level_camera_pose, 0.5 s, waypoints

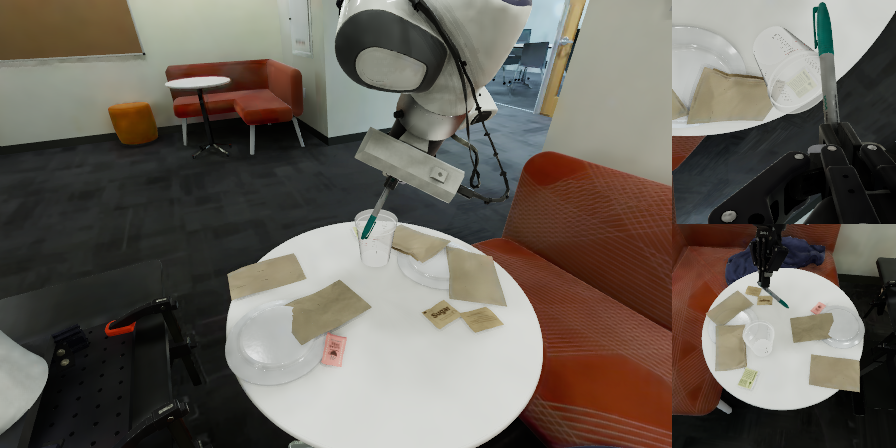R 91 251 550, -16 82 55, -87 -39 31, 9. Camera 489, -2 52 85, 100 4 0
R523563387484582555413461531009

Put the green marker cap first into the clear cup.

R519558414495577564400500492000
